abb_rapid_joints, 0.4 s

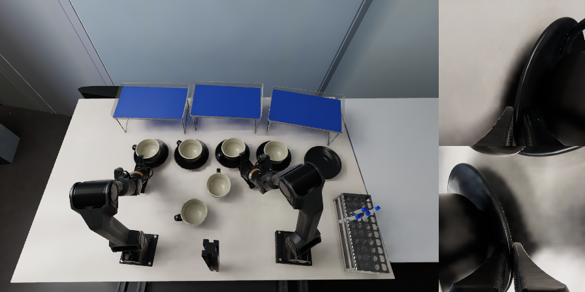R joints 37 108 -30 2 -29 88, 332 -109 29, 67 32 -67, -61 -29 -74, 7. L joints 9 96 -20 3 -29 -90, 320 302 27, 73 -4 -68, 68 -4 74, 7. Camera -129 -18 986, 50 0 -86, 0 -100 0
T_ROB_R: MoveAbsJ [36.9,107.6,-29.6,2.2,-28.8,88.3], vmax, fine, tool0;
T_ROB_R: g_MoveTo 6.6;
T_ROB_L: MoveAbsJ [9.0,96.2,-20.2,2.7,-28.5,-89.6], vmax, fine, tool0;
T_ROB_L: g_MoveTo 7.3;

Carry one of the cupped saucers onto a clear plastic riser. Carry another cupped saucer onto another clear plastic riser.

T_ROB_R: MoveAbsJ [37.1,102.1,-27.6,3.0,-29.3,87.3], vmax, fine, tool0;
T_ROB_R: g_MoveTo 0.0;
T_ROB_L: MoveAbsJ [8.8,89.1,-19.2,2.6,-27.3,-90.4], vmax, fine, tool0;
T_ROB_L: g_MoveTo 0.0;
